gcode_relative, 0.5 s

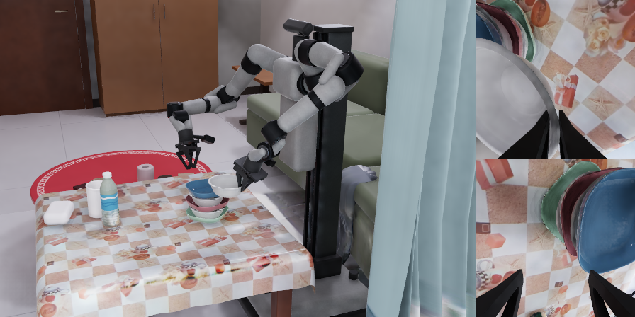R 402 -47 166, -2 41 -91, -10 91 41, 59. L 308 250 181, 21 -37 -91, -44 79 -42, 8. Camera 881 1759 873, -33 -88 -34, -94 35 0

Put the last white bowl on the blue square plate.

T1 G91 G1 X1.2 Y-3.7 Z1.2 A0.0 B0.0 C0.0 S60.0
T2 G91 G1 X6.6 Y-23.5 Z7.7 A-0.1 B0.0 C-0.1 S0.0
